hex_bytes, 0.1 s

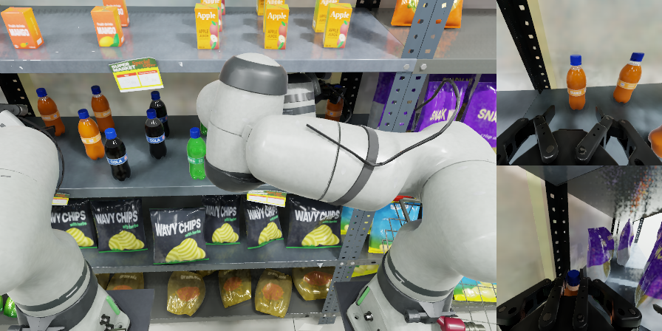R 303 531 1022, 82 17 55, 55 0 -83, 27. L -635 620 906, 6 38 92, 100 0 -6, 88. Camera 690, 1 64 77, 100 -2 0

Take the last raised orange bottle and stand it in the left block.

80B8107737D77F47F8FF1800800800800800800000
